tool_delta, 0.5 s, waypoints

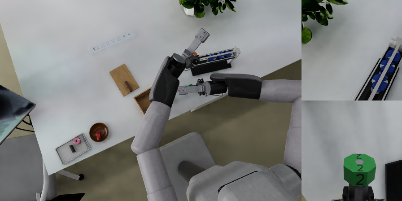R 266 1039 308, -3 96 29, -9 -29 95, 25. L 222 903 436, 47 71 52, 74 0 -67, 23. Camera 1120, 0 98 22, 100 0 0

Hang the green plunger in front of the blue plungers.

R515515506463517554487 L499498500500500500485
